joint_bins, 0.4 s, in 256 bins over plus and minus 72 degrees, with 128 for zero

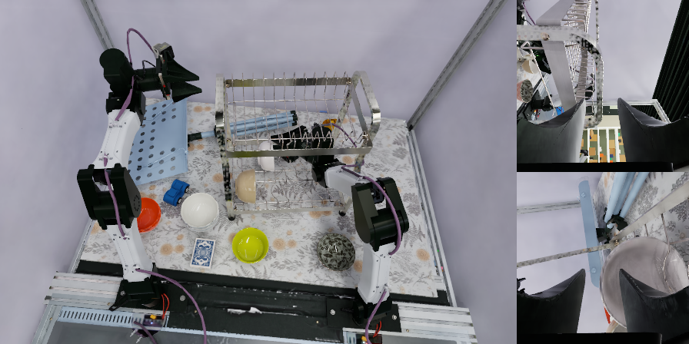R joints 20 121 75 27 -24 79, 499 -15 139, 67 68 -28, -16 -24 -96, 43. L joints 8 116 110 23 84 -109, 457 204 415, 25 -97 3, 1 3 100, 38. Camera -123 6 954, 52 2 -85, 8 -100 2

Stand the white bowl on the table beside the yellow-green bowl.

128 128 128 126 127 126 0 128 128 128 128 128 128 111
